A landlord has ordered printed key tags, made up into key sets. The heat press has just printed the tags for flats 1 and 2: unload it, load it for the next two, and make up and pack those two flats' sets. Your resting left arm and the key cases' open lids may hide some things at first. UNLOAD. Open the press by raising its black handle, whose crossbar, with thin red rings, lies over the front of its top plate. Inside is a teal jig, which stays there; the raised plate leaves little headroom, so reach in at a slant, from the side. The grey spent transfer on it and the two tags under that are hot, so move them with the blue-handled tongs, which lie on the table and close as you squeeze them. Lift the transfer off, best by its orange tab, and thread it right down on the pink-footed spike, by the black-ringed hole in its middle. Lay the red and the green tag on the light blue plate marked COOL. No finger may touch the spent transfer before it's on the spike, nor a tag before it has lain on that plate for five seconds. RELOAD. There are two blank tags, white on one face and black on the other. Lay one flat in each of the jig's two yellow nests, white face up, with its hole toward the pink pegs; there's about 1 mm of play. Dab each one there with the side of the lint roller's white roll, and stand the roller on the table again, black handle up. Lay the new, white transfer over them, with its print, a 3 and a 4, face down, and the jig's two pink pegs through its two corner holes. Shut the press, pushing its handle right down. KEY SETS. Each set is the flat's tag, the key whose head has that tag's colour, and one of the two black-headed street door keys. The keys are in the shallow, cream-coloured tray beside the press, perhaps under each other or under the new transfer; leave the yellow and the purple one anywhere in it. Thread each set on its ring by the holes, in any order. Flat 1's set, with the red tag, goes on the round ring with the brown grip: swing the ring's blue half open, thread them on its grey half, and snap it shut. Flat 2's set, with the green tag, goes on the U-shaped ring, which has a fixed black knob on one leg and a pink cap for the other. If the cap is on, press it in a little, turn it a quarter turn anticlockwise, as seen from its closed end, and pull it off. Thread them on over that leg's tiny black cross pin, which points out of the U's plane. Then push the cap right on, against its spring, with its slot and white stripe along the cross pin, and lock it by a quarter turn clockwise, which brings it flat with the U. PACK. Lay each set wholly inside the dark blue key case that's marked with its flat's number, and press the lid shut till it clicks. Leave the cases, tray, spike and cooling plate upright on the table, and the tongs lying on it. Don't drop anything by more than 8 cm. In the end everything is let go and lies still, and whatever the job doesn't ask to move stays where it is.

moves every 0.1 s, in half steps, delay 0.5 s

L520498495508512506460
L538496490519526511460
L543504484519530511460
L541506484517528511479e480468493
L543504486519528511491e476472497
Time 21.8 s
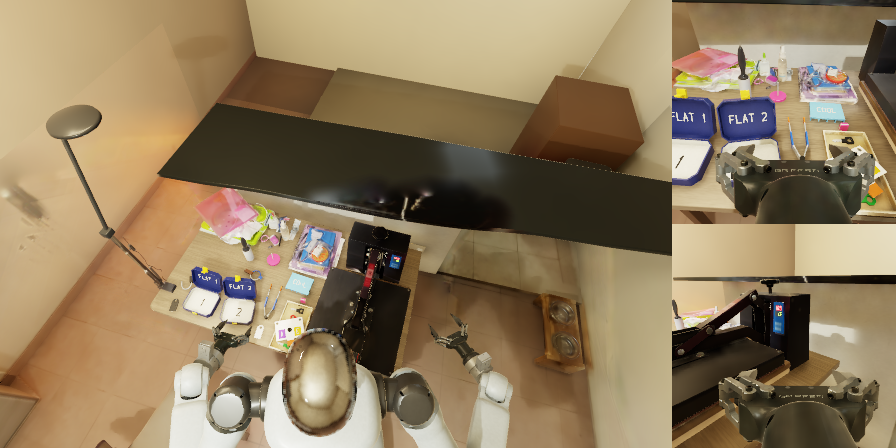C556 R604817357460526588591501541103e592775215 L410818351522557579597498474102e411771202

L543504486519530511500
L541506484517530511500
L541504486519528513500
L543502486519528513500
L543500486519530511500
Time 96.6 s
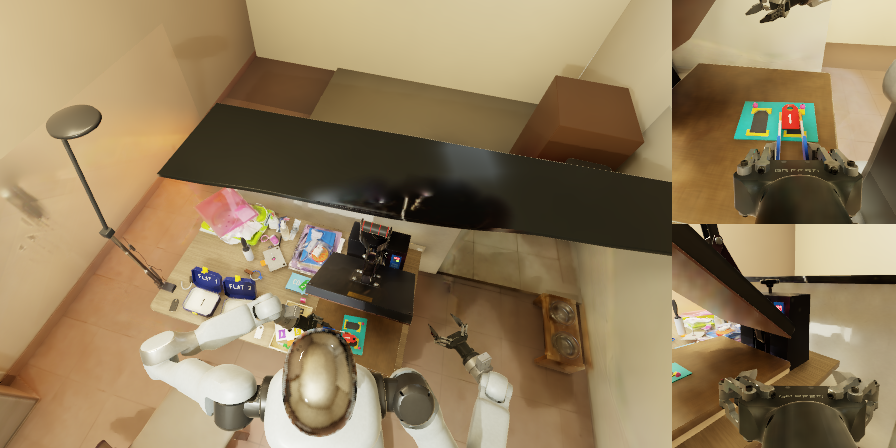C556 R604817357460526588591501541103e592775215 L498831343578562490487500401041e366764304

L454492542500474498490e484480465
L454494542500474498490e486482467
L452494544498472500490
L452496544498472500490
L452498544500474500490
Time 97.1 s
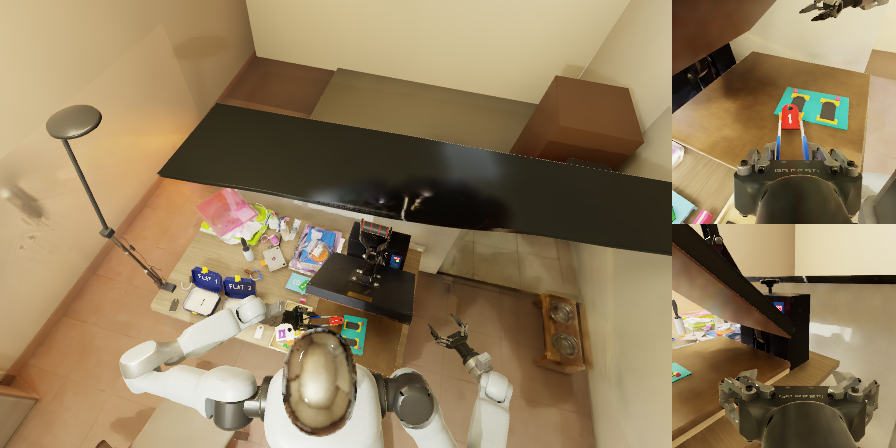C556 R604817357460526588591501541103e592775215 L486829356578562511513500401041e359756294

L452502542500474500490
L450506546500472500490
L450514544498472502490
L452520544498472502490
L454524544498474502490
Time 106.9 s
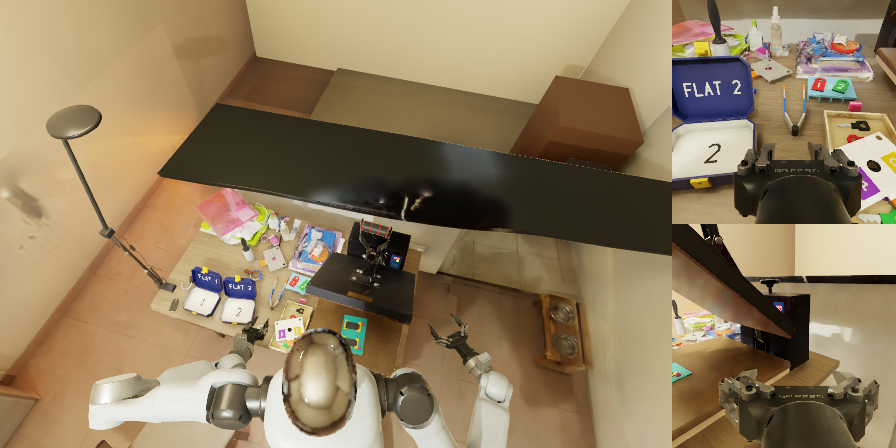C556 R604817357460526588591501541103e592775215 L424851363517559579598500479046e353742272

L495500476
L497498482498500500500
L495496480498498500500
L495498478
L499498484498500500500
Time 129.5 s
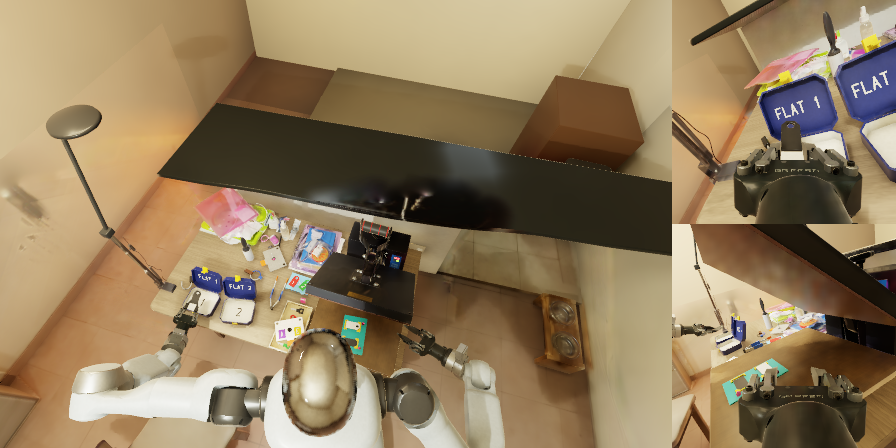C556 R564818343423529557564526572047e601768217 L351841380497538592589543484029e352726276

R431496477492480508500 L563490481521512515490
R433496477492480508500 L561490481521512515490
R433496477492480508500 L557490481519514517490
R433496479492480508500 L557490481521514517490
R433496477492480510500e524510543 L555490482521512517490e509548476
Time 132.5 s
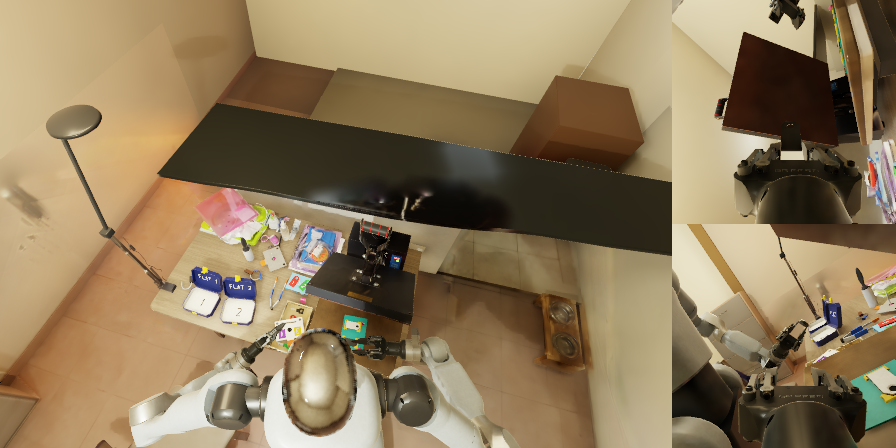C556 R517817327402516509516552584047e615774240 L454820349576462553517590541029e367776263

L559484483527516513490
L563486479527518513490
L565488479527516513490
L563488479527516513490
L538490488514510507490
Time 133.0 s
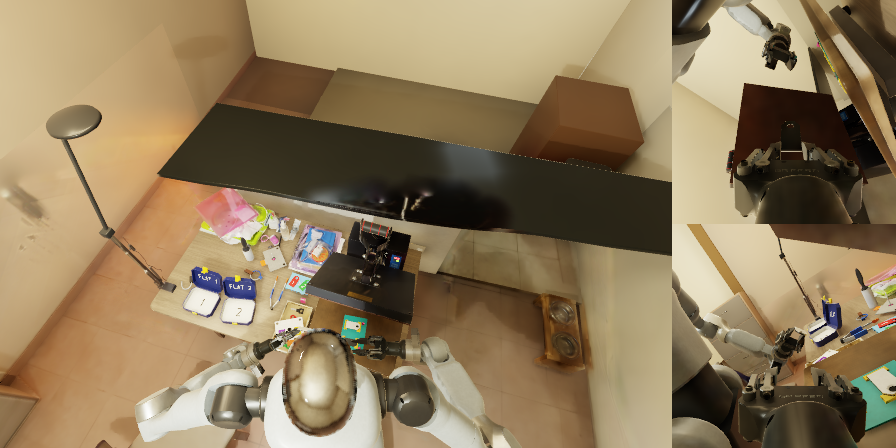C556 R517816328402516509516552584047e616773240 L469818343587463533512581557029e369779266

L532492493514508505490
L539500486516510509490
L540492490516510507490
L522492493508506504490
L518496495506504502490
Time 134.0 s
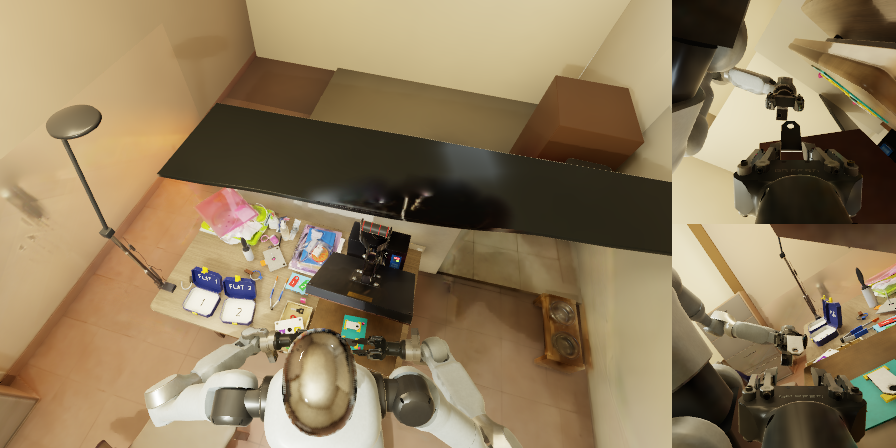C556 R517817327402516509516552584047e616773241 L494815334597476500514558580029e371783276

L514498497504504502490
L514498497506504502490
L510498498
L504498500
hold
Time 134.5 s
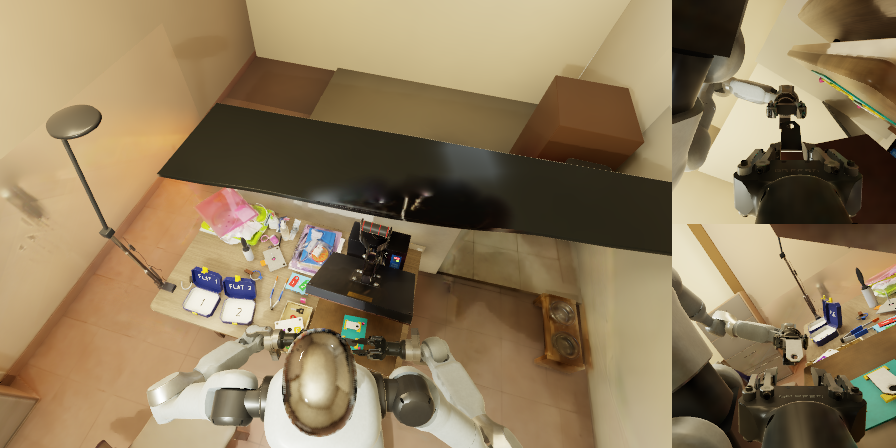C556 R517817327402516509516552584047e616773241 L498815332598480495516553583029e372784277

hold
hold
R480500505502500500500
R462498510504500498500
R466494508
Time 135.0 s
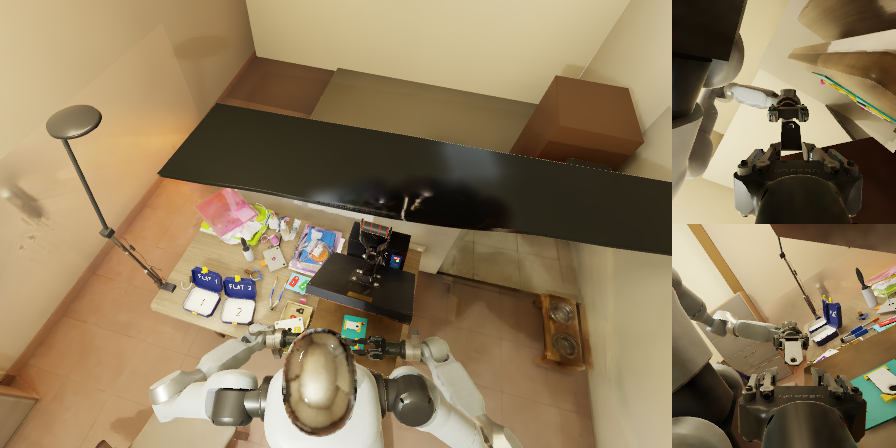C556 R517817327402516509516552584047e616773241 L500815331598481492517551584029e373785279

R472492507
R472496507
R474494505504498500500
R478494503
R484496505
R484496503
R484498503
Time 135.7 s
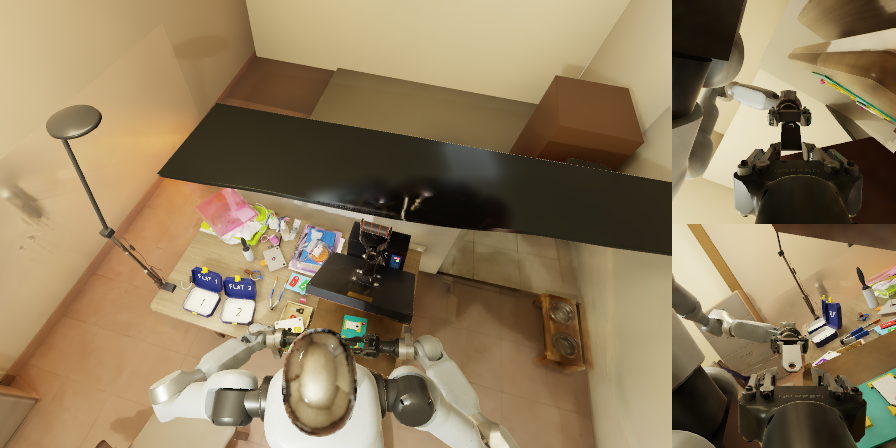C556 R510817329402517509517551584047e615776242 L500815331598481492517551584029e373785279

R482498501
R486498503
R492498502
R496498500
R498498500500500500471
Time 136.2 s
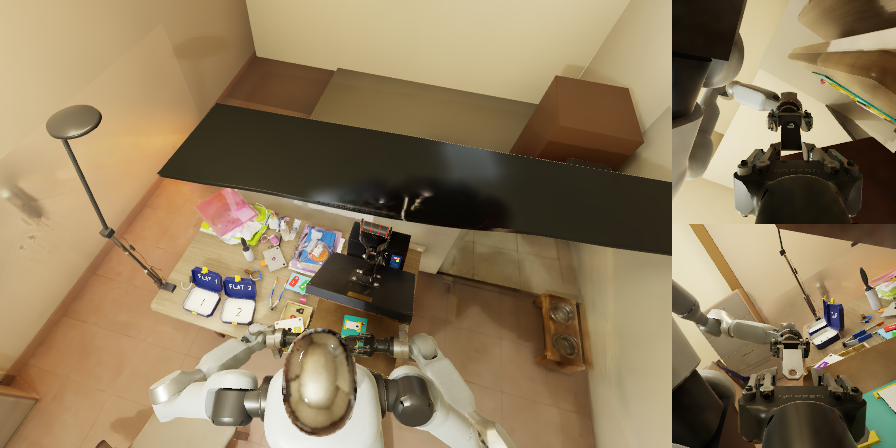C556 R506817330402517509517550585047e613779244 L500815331598481492517551584029e373785279

R498498500500500500471
R498498500500500500481
R498498500500500500490
R498498500500500500490
R498498500502500500490
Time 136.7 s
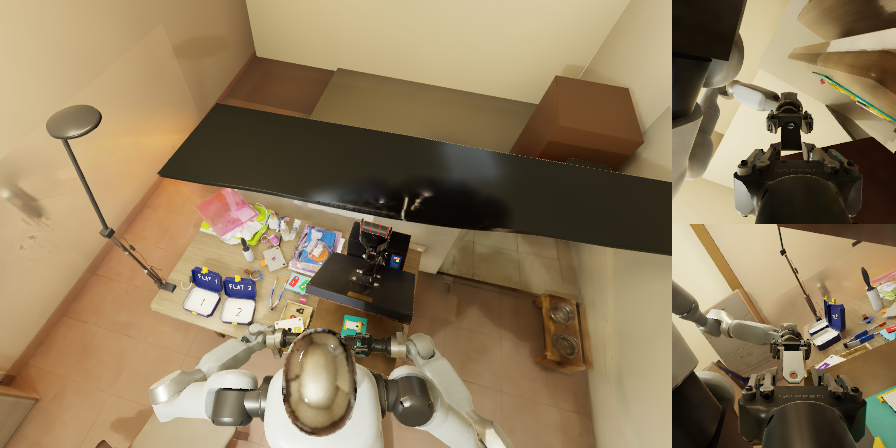C556 R504817330402517509516550585043e613780244 L500815331598481492517551584029e373785279

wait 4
L502500500500500500516
L502500500500500500516
L500500498500500500512
hold
hold
hold
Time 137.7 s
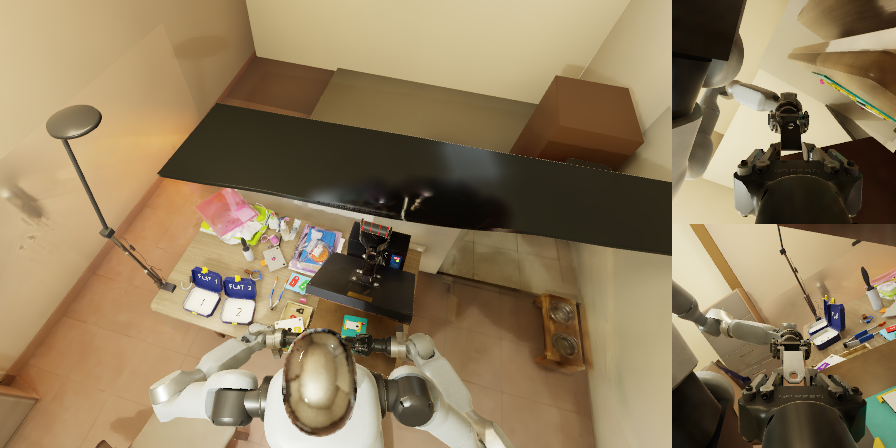C556 R504817330402518509517550585029e612780244 L500815332598481492517551585030e373785279

hold
L470506503
L442510507
L431516523500494506500
L437514531498490508500
R516512505510498490490 L444506541500484510511
R531524511519494477490 L450504550501478512511
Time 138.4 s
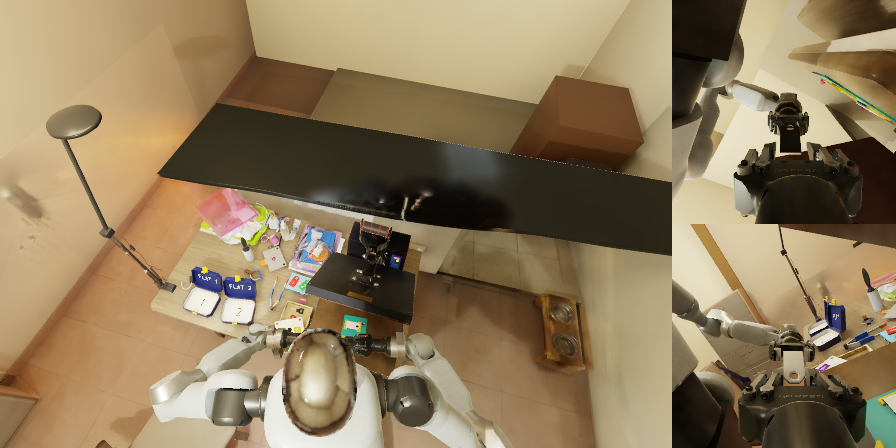C556 R504816330402517509517549585029e612780244 L500815331598481492517551584043e373785279

R537524514523494473490 L452498552501478512507
R535520514525494473490 L456498550501478512500
R533522513525494473490 L454498552501478512500
R533522513525494473490 L454498550501478512500
R533522513525494473490 L454498552501478514500
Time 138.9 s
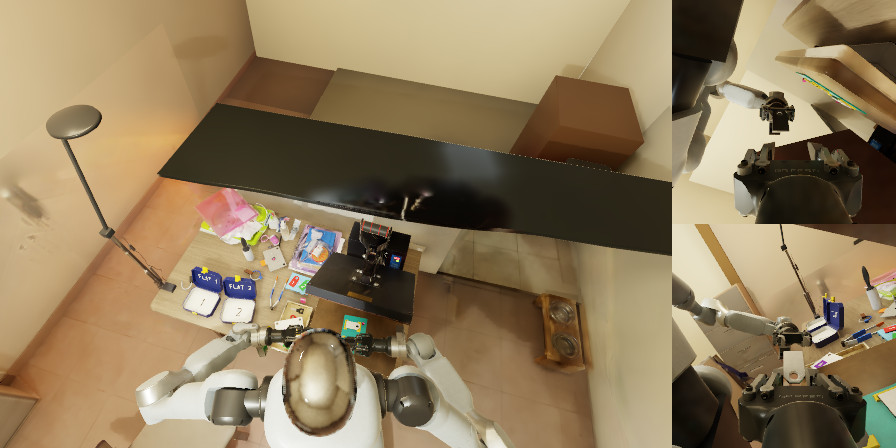C556 R506819331403522508518545588029e614779244 L484818339599487501506552585049e366776276

R533520513525494473490 L456498550501478514500
R527526511523494475490 L456496550501478512500
R523532511521492477490 L456498548501480512500
R502536508511496485490 L454498550501480512500
R484536507504498496490 L454496552501478512500
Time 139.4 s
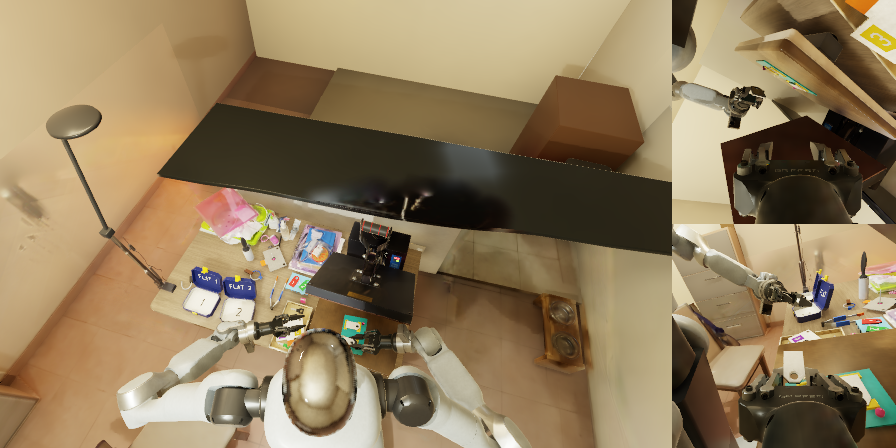C556 R515826334411544511521520596029e620772247 L472818353598499522482551584053e360765274

R486520505 L454498552501478512500
R496506506 L456498550501478512500
R498498506 L456498550501478512500
R500500504 L456496550501478512500
R500500504 L454496552501478514500
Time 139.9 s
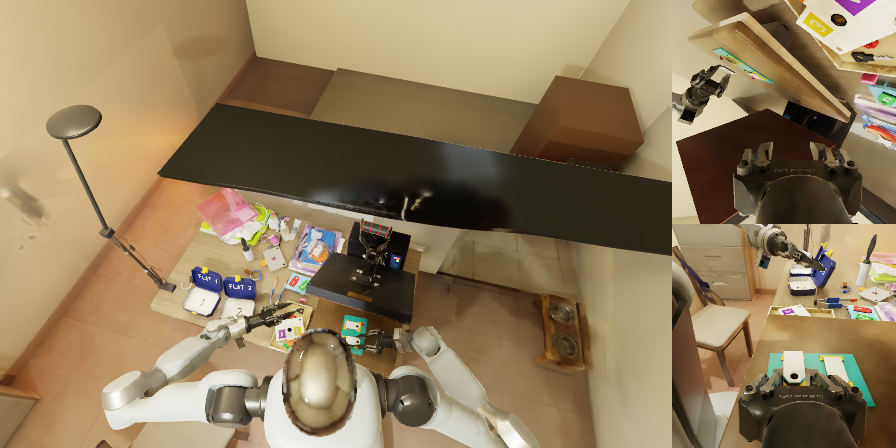C556 R521834336420558515518500598029e623768249 L461819365592510539461547579053e356755273

R500500504 L456498550501480514500
L456496550501480512500
L454496550501478512500
L454496552501478512500
L456496552501478512500e502506496
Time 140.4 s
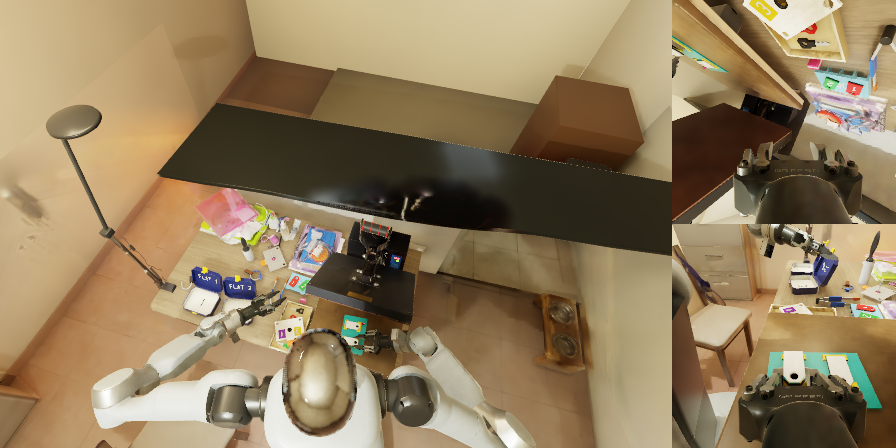C556 R519837337420558514518500598029e622771250 L447819380578521559438540567053e354746273

L454496552503478512500
L456498550501478512500
L456500550501478512500
L458492552503478512500
L456496550501478512500
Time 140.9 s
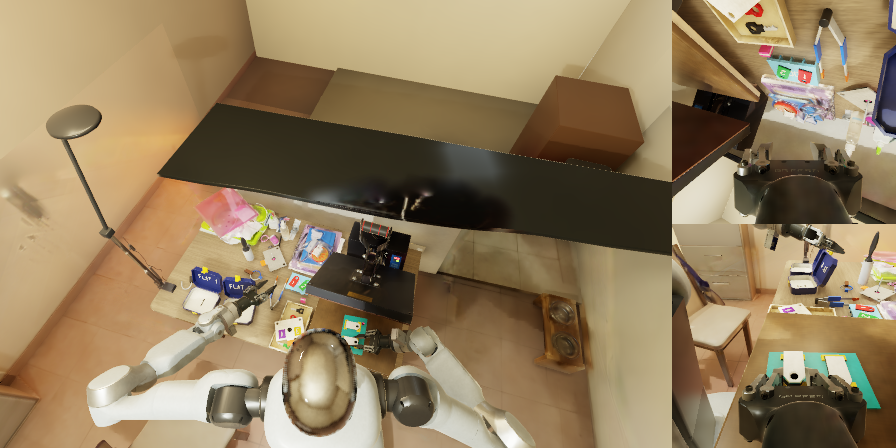C556 R519837337420558515518500598029e621771250 L435819394561530573421531553053e353743274

L456494552501478512500
L454494554503478512500
L454496552503478512500
L450498552501478512500
L452498552501478512500
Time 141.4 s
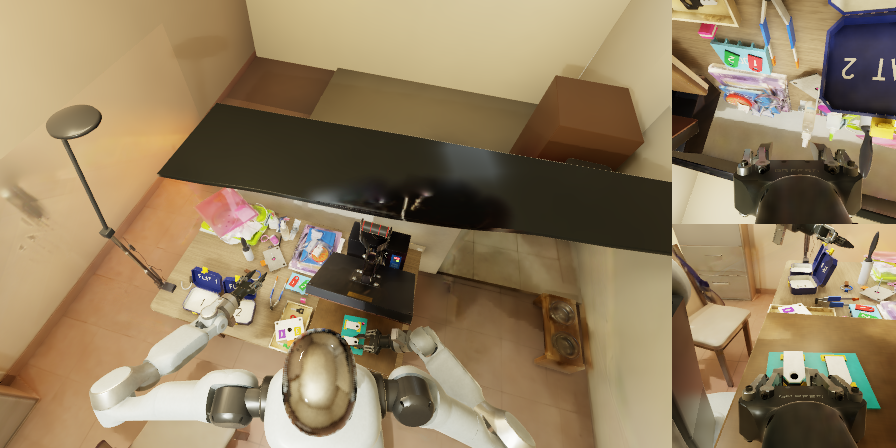C556 R519837337420558515518500598029e621771250 L422820407540536584408520535053e354747274

L471498531500486506500
L477502525500488506500
L467504531500486508500
L471500533500486506500
L481500519500492504500
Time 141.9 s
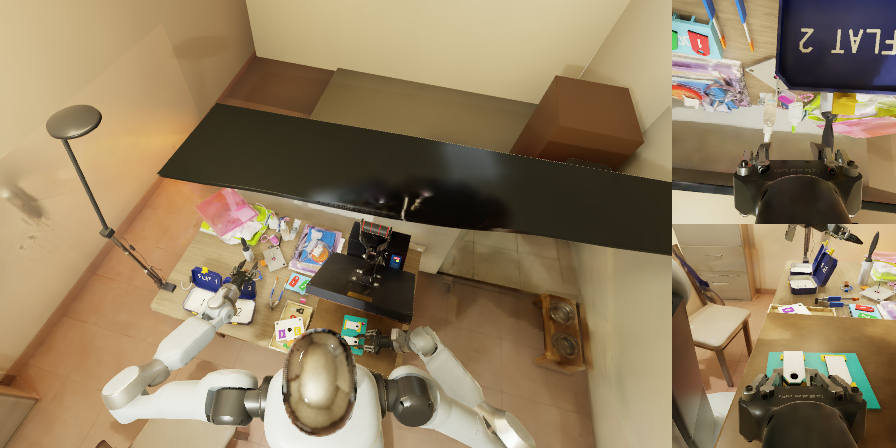C556 R519837337420558515518500598029e621771250 L410819420517539590402508515053e357757276

L487500515500494504500
L483504517500492504500
L485502517500492502500
L487504513498494502500
L489500513500496504500
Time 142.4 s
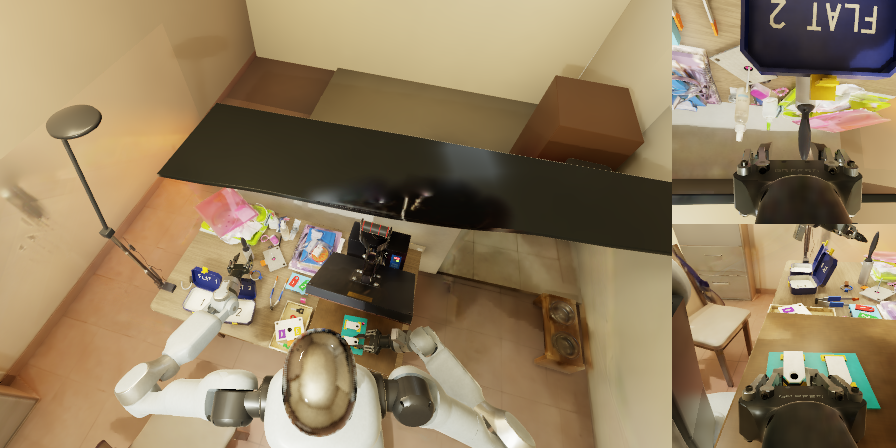C556 R519837337420558515518500598030e621771250 L403819428504539592400502504053e360765280

L490500510500496504500
L490504510500496502500
L490502510500496502500e510518504
L490502508
L496502504
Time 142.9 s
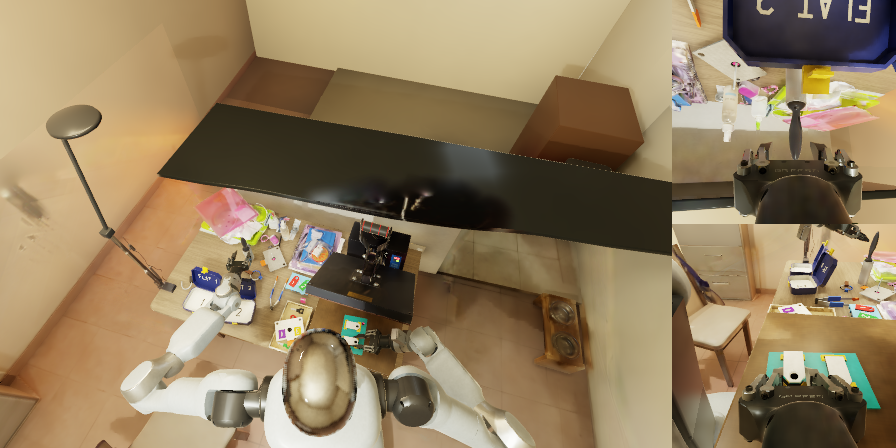C556 R519837337420558515518500598030e621771250 L399819431498539592400498498053e362768282

hold
hold
hold
hold
hold
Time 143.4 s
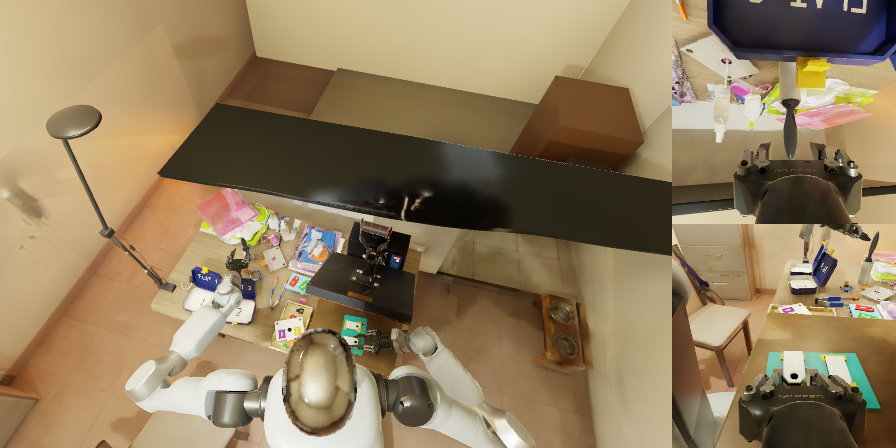C556 R519837337420558515518500598030e621771250 L397819433494539592400496495053e364771283

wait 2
R496506500502502508490
R494510500505502514490
R496518496503502516490
R496514498501500512490
R498512496
R500506500
R502504500
R504504498
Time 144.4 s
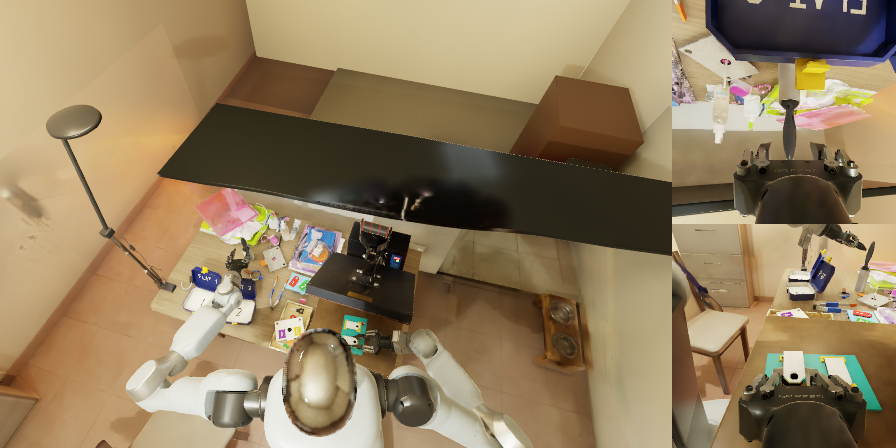C556 R518838338416552517519498598030e620773248 L397819433494539592400496495053e364771283

R506504498500500498490
R508504498
R508504496
R506504498
R504504498500500498514
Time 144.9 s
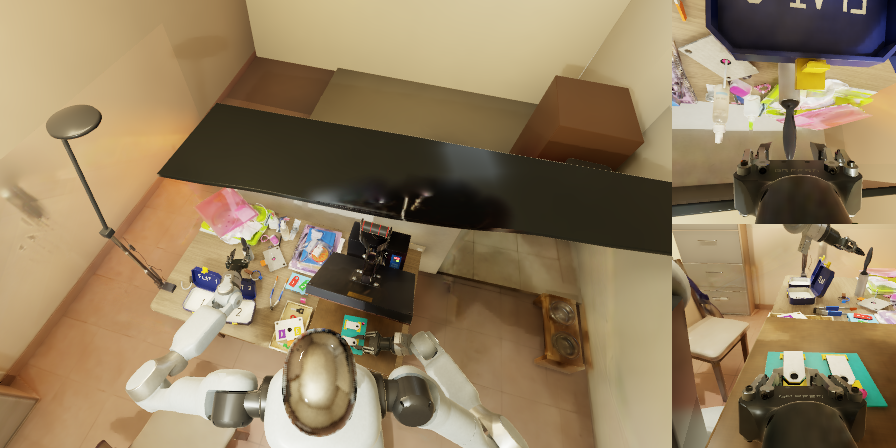C556 R517840337414549517519499598030e618775247 L397819433494539592400496495053e364771283

R504504498500500498514
R502502498498500498510
R502502496
R500502496
hold
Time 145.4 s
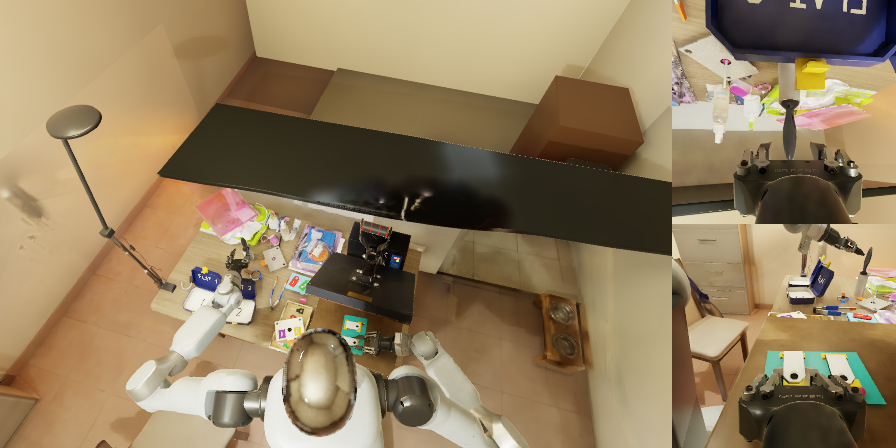C556 R518840337415549517519498598030e618774247 L397819433494539592400496495053e364771283

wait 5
L499508518
L498516538
L496522542498502500500
L494520534
L491514526498502500500
L497516520
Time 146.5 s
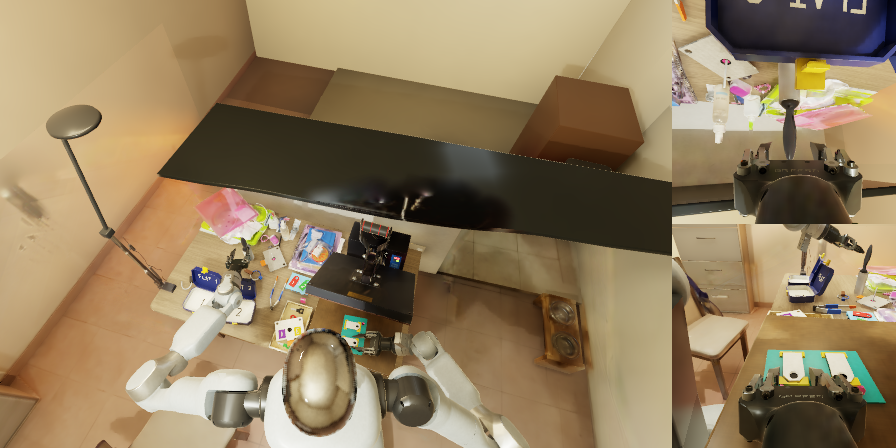C556 R518840337415550517519499598041e619774247 L397819434494539592400496495053e364772284

L493512518
L499512514
L499510512
L498508508
L498508508
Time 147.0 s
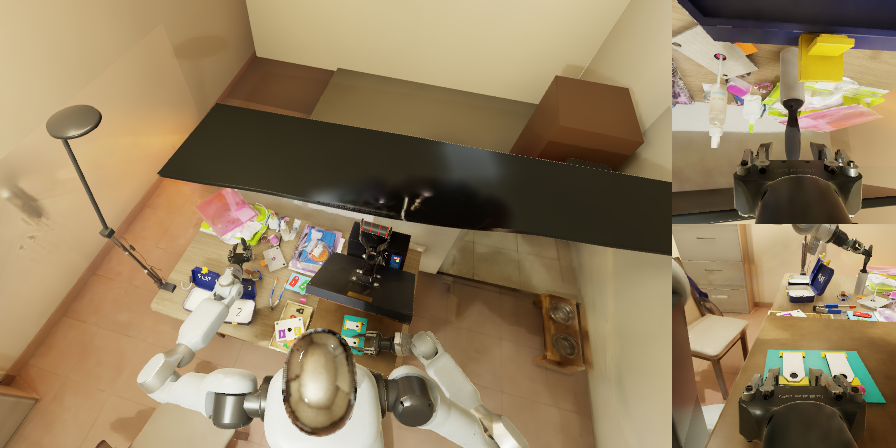C556 R518840337415550517519499598041e619774247 L397823443496540592400496498053e368776290

L498510510
L500512508
L498508504
hold
L500500500500502500460
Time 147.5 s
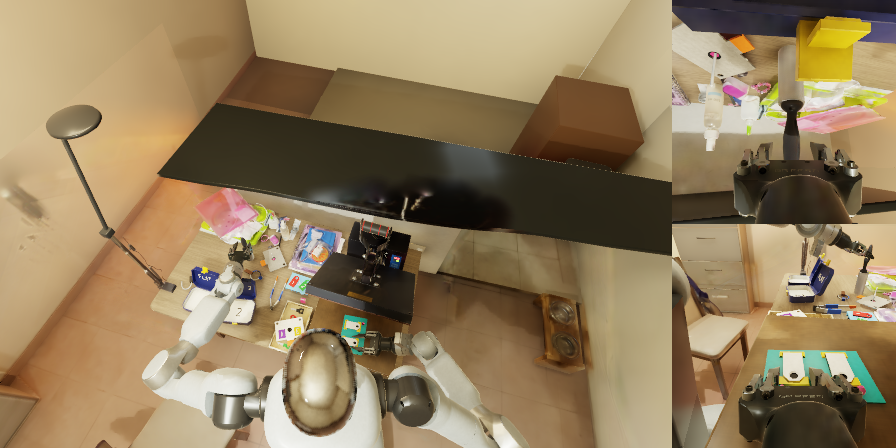C556 R518840337415550517519499598041e619774247 L397825446496540592400496498053e370778292

L502500500500502500460
L498500500500500502460
L498500500500500502476
L498500500500500500476
L498500500500500500476
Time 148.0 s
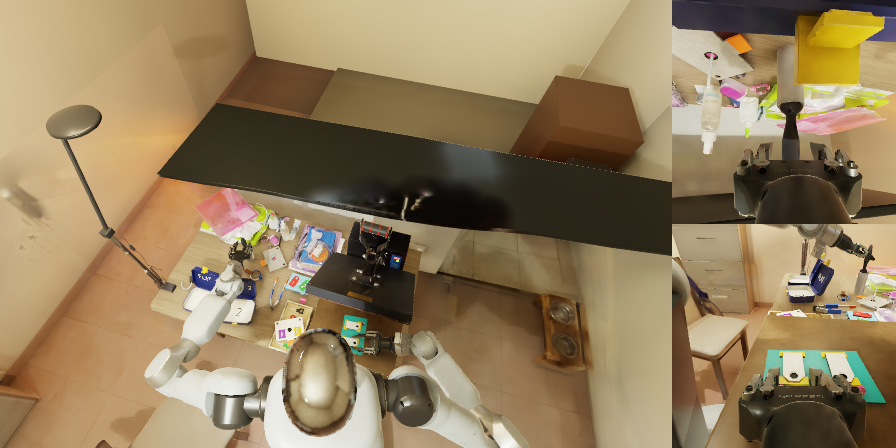C556 R518840337415550517519499598041e619774247 L397826448497540591400496498048e371779293

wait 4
R510478498 L500470500
R518456495 L500442500
R530442493502504502500 L510418498500500498490
R537444484504506502500 L520420493498500496490
R543456478502508502500 L541450478491498488490
R545460478502510502500 L554478464485496483490
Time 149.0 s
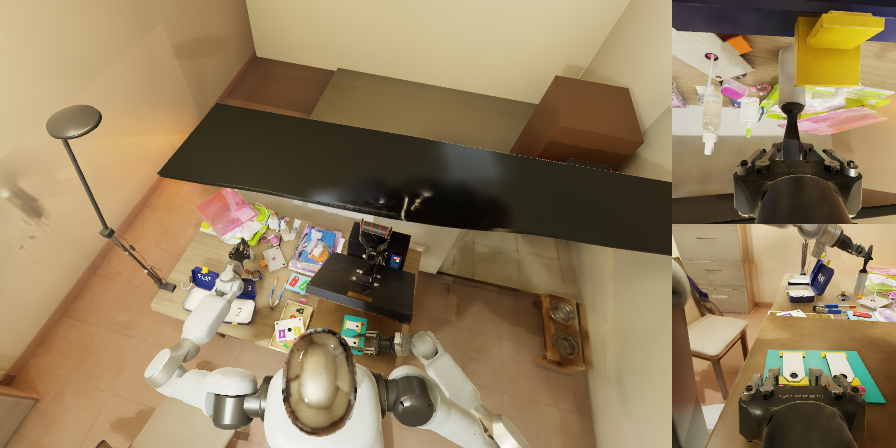C556 R519840337415550517519499598041e619773247 L396826448497541591400496498024e370778293

R545464478502510502500 L564494457481498483490
R545464478502510502500 L564496457483498483490
R545464478502512502500 L564496457483496483490
R545462478502512502500 L564498457481496483490
R526474489502508502500 L564494459483496483490
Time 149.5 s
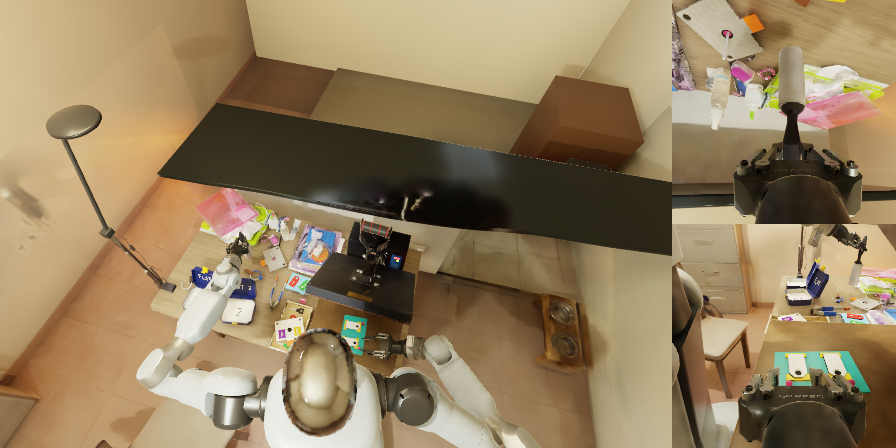C556 R528830332416551520523500597041e622760238 L399813444496547588400501495024e368774293

R508486502 L560492459483496483490e501494514
R498488506 L562494457483496481490e495486518
R498490506 L554494460483496485490
R498490506 L558498457483496485490
R498490506 L562496457483496483490
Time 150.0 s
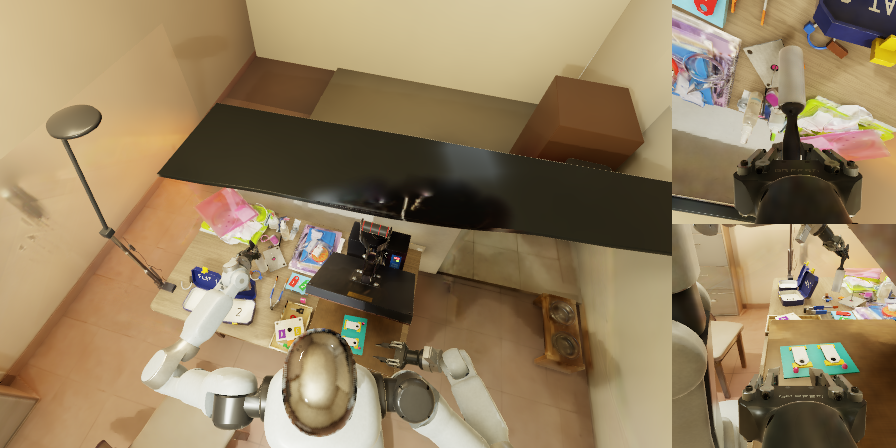C556 R540823325418551526531500595041e615752223 L414814432501563578402515489024e370777294

R498494504 L560494459483496481490e503494520
R498496502 L558494461483496481490e499488522
L552498458481496485490
L556498457481496485490
L562498457483496483490
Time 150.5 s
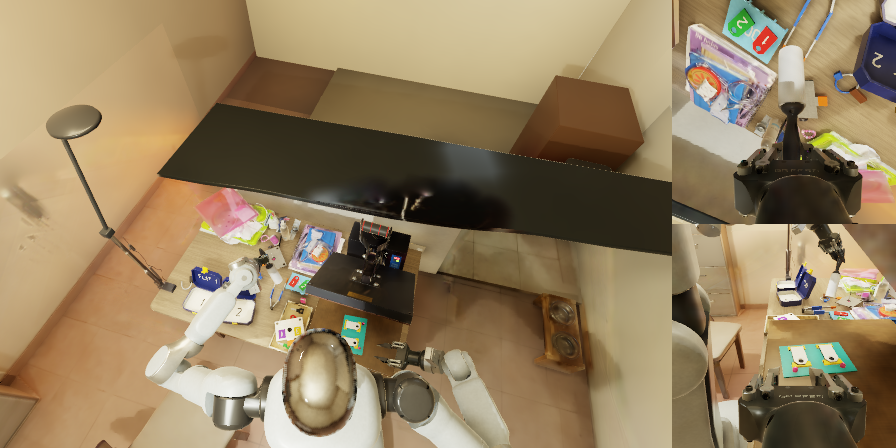C556 R540822325418551527531500595041e614752222 L427815421508575566406528480024e372778298

L560498457483496483490e499486520
L558500457481496483490e493478520
L550502460481496485490
L554506458483496485490
L558506457483496485490e499488516
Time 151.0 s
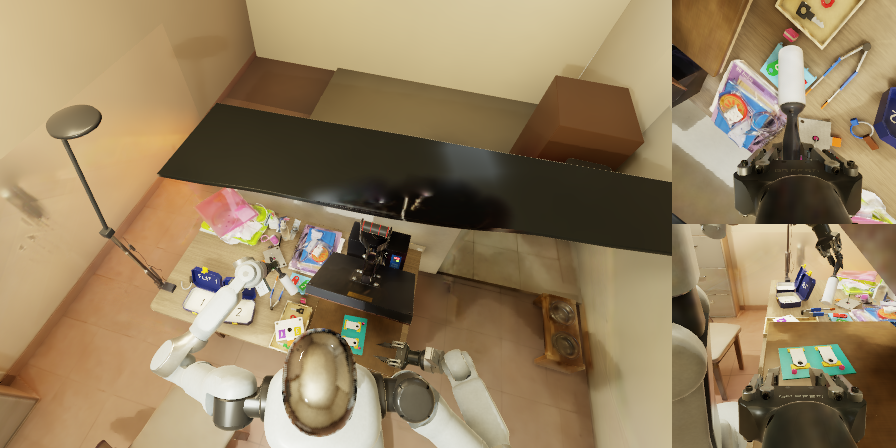C556 R540822325418550528531499595041e614752222 L440815410517583554412537470024e373778302

L560510455483496485490e495480516
L550512460485496487490
L554518458483498487490
L558520457483496487490e505496514
L558522457483496487490e499488514
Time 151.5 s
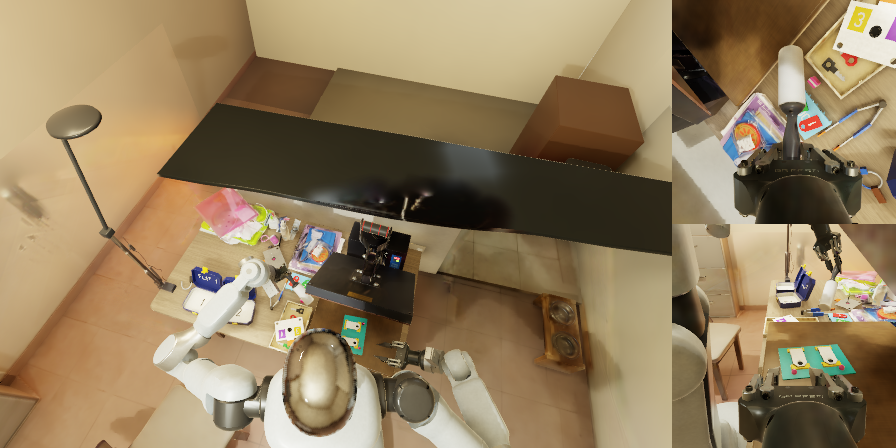C556 R540822325418550528532499595041e614752222 L456816398529588539421545457024e375777307

L550520460485496489490
L554520462485496489490
L560520457483496487490
L558520457483496487490e507500512
L556522459485496489490e505496512
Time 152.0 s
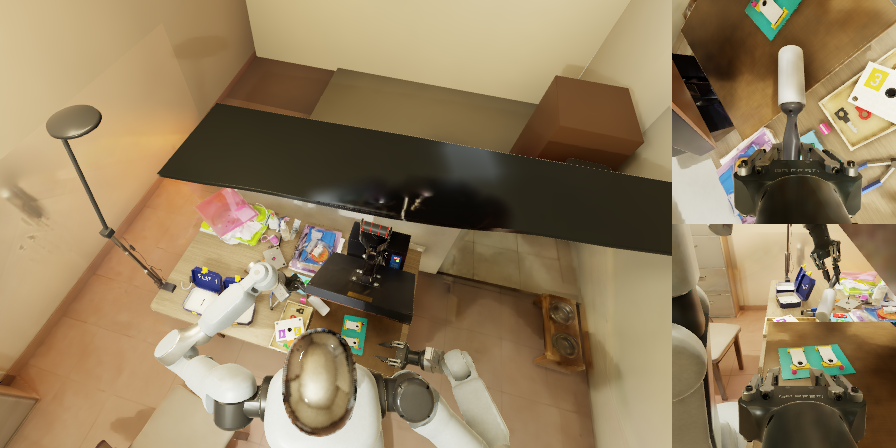C556 R540822325418550528532499595041e614752222 L470820387539588527429547447024e375775310

L550522464486496491490
L558520461483496489490
L535514474490498494490
L531514481492498496490e507498512
L535516482490498494490e509498516
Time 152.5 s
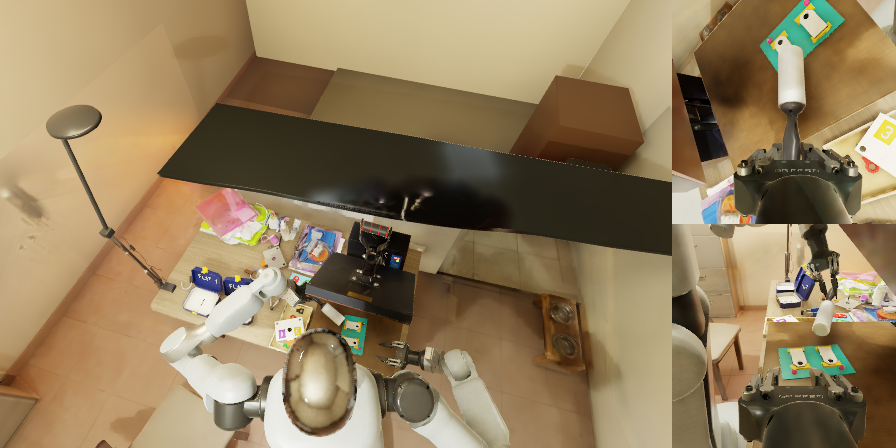C556 R540822325418550528532499595041e614752222 L483826377547587516437546437024e378777312

L535516480490498494490
L522508491496498496490
L514512497
L508520502
L508520502e500494508
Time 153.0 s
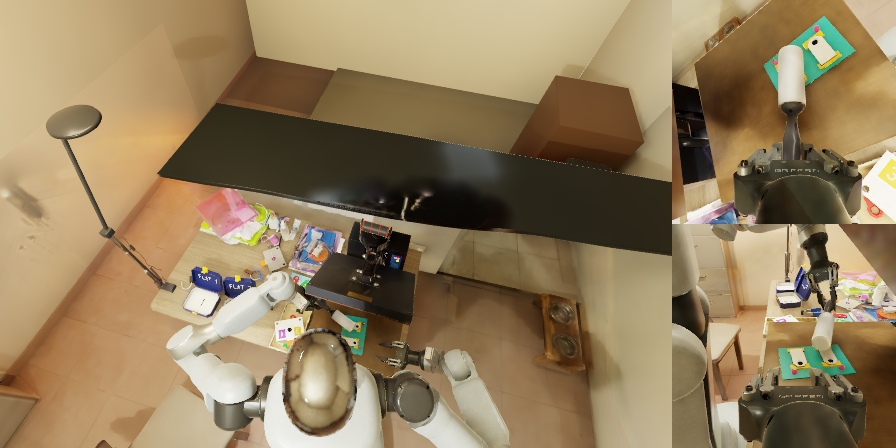C556 R540822325418550528532499595041e614752222 L493830371552585509442542430024e381779313

L506516502e498492508
L502510504
L500512502
L502514500
L502516498
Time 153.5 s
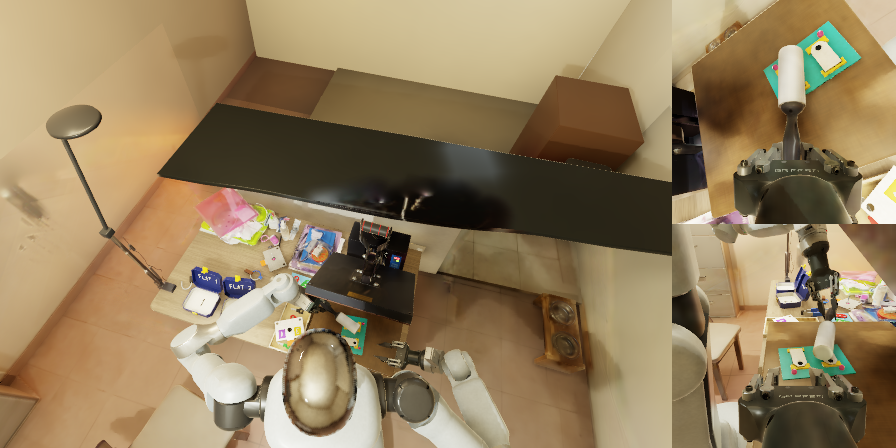C556 R540822325418550528532499595041e614752222 L497834370553584507444542428024e383781314

L502514498
L502508496
L502506496
L502504496
L502504496
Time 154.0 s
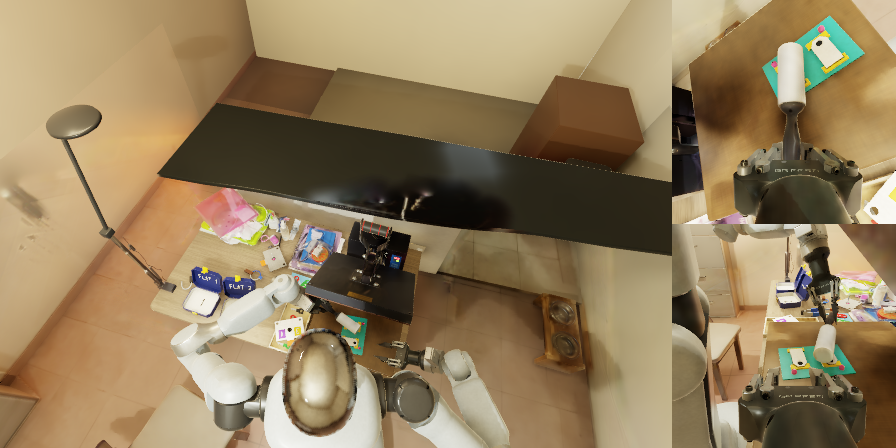C556 R540822325418550528532499595041e614752222 L497837370554584507444542428024e382780315

L502504496
L502504496
L502504496
L502502496
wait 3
L500480496
L500458494
L497454478
L490466462
L490480444502500502490
L494482446
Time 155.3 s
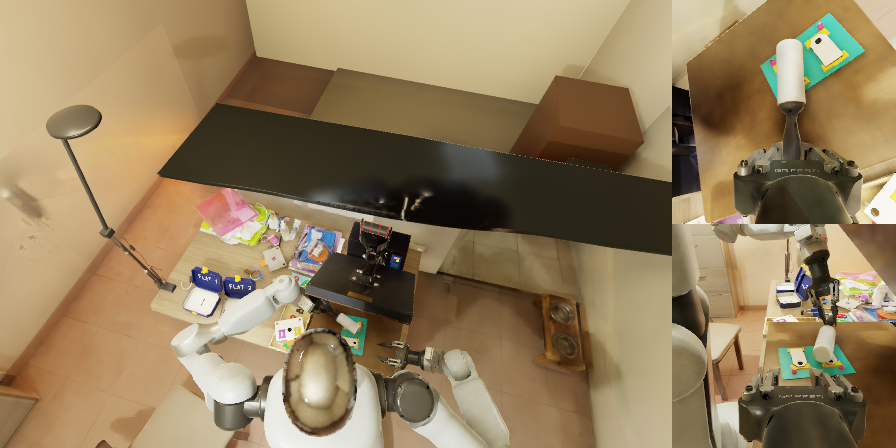C556 R540822325418550528532499595041e614752222 L498838370554584507444542428024e383781315

L498486466
L497498476
L495506478
L495508476
L498508490e492492494
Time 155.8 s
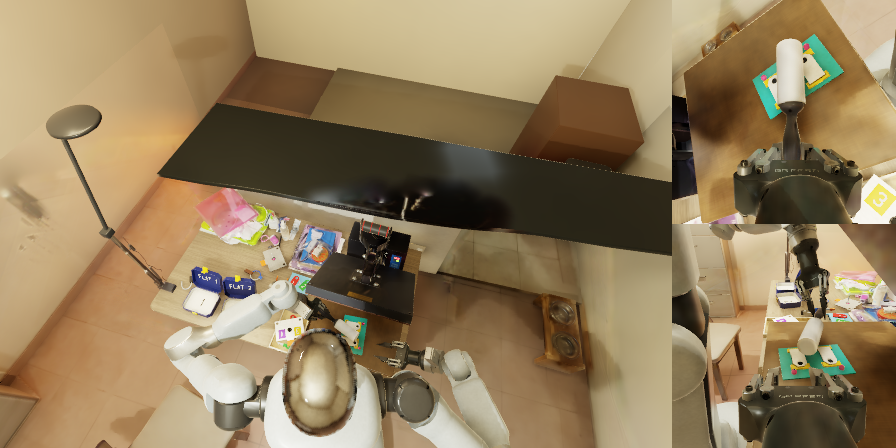C556 R540822325418550528532499595041e614752222 L495832360552585507443540428024e379778312

L498510502e496494500
L498510506
L498510508
L500506506
L500504506
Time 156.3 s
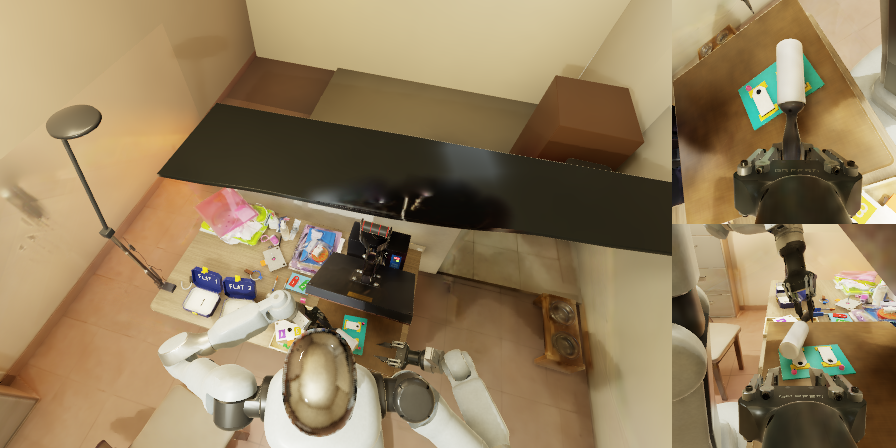C556 R540822325418550528532499595041e614752222 L494834353552585506443540428024e376777307

L500506506
L500508506
L500504506
L500502504
L500500504
